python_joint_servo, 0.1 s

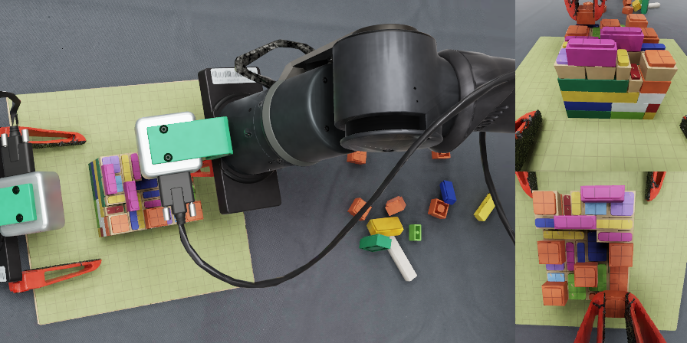R joints 22 160 -74 -17 -77 -10, 390 -33 64, -2 21 -98, 99 13 0, 14. L joints 4 139 -81 -53 17 100, 356 57 9, 10 -93 -34, -99 -11 0, 98. Camera 303 190 704, 10 -39 -91, -5 -92 39
right.servo_j([0.392, 2.795, -1.284, -0.292, -1.341, -0.171])
right.gripper.move(0.014)
left.servo_j([0.063, 2.429, -1.416, -0.920, 0.296, 1.746])
left.gripper.move(0.098)

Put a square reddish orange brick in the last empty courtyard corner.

right.servo_j([0.390, 2.794, -1.285, -0.295, -1.332, -0.174])
right.gripper.move(0.000)
left.servo_j([0.074, 2.430, -1.421, -0.900, 0.290, 1.733])
